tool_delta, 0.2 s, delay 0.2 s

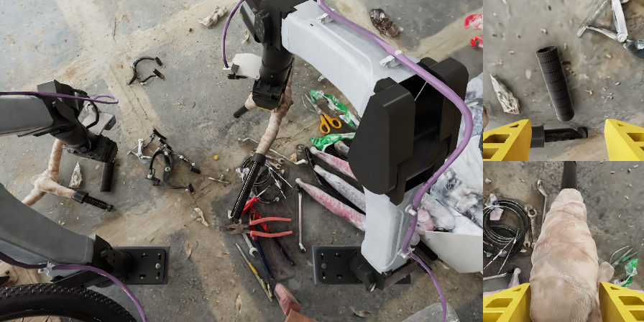R 67 534 314, -1 100 3, 30 -3 95, 43. L -398 660 202, -12 99 -1, 96 12 -24, 48. Camera 799, 0 97 26, 100 0 0

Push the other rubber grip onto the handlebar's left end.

R517513510498507520457 L491490525500501479499
